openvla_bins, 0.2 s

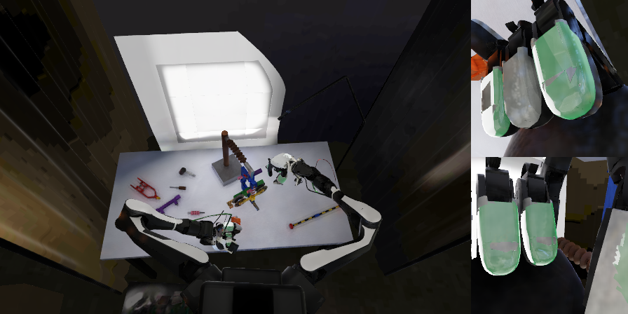R 183 104 1327, -71 62 32, 43 75 -51, 29, tips 44 104 74, 49 49 79, 24 79 11, 36 79 -5, 51 78 -21. L 16 326 1225, 74 -35 58, -21 70 68, 12, tips 23 -94 65, 22 -54 68, 16 -78 7, 32 -76 -5, 50 -74 -17. Camera 1306, 0 -56 -83

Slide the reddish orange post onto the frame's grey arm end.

108 117 124 110 108 141 93 128 128 128 128 128 128 128 128 128 128 128 128 128 128 128 147 123 121 110 133 105 0 128 128 128 128 128 128 128 128 128 128 128 128 128 128 128
